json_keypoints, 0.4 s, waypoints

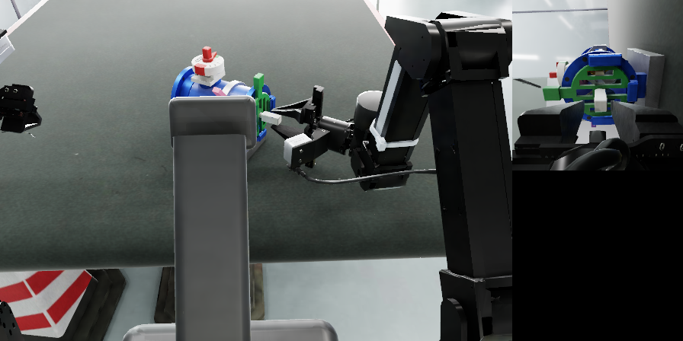R 446 -72 100, 50 87 0, -3 2 -100, 33. L 314 312 201, 63 -16 -76, 26 97 1, 59. Camera -163 -18 507, 75 -2 -66, -3 -100 -1
{"right": {"points": [386.1, -176.1, 99.3, 446.4, -72.4, 126.3, 444.8, -71.4, 72.9]}, "left": {"points": [238.9, 331.1, 292.5, 324.5, 349.9, 201.4, 303.8, 273.3, 200.8]}}

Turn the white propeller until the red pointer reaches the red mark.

{"right": {"points": [392.0, -168.4, 96.1, 453.7, -65.5, 123.2, 451.0, -64.0, 69.1]}, "left": {"points": [238.8, 331.1, 292.5, 324.4, 349.9, 201.3, 303.7, 273.0, 200.8]}}
